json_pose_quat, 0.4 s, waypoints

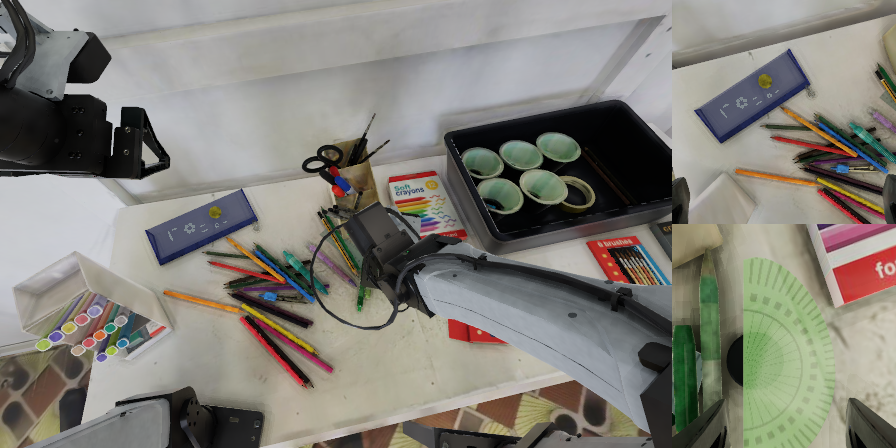R 286 -60 26, 44 -3 -90, -9 -100 -1, 59. L 271 280 321, 48 1 -88, 3 -100 0, 98. Camera 58 -1 567, 51 9 -86, 10 -99 -4
{"right": {"position": [0.286, -0.060, 0.026], "rotation": [0.007, 0.973, -0.043, 0.225], "gripper": 0.059}, "left": {"position": [0.271, 0.280, 0.321], "rotation": [0.004, -0.969, -0.015, -0.247], "gripper": 0.098}}

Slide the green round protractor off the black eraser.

{"right": {"position": [0.285, -0.061, 0.011], "rotation": [0.011, 0.975, -0.041, 0.219]}, "left": {"position": [0.271, 0.280, 0.322]}}
